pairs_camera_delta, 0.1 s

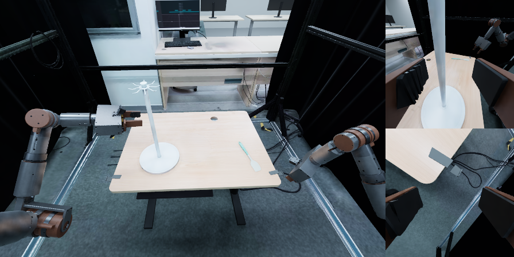R 444 190 726, 0 53 85, 75 -56 35, 72. L -221 -40 671, 92 -4 39, 34 59 -73, 56. Base. Camera 696, -1 -76 -65

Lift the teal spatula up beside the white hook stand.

R: rotation rx=+0.0 ry=+0.1 rz=+0.0 | L: position x=-15 y=+10 z=-31 rotation rx=-0.6 ry=+7.7 rz=+1.7 grip=+1 | base forward=+0 left=+0 turn_left=+0.0
